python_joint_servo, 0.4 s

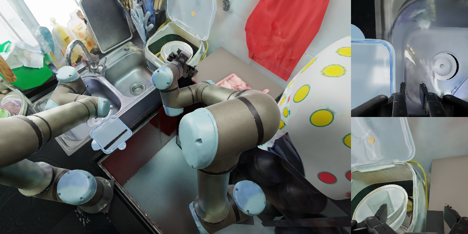R joints 114 -70 115 -185 -127 -134, 604 -69 244, 80 -31 -51, -49 -83 -27, 88. L joints 84 -90 135 -135 -91 36, 384 396 57, 0 0 -100, 66 75 0, 24. Camera -107 -45 970, 48 2 -88, 6 -100 1
right.servo_j([1.989, -1.228, 2.005, -3.232, -2.221, -2.343])
right.gripper.move(0.088)
left.servo_j([1.467, -1.573, 2.363, -2.364, -1.584, 0.632])
left.gripper.move(0.024)

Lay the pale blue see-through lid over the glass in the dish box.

right.servo_j([1.993, -1.355, 2.292, -3.595, -2.227, -2.461])
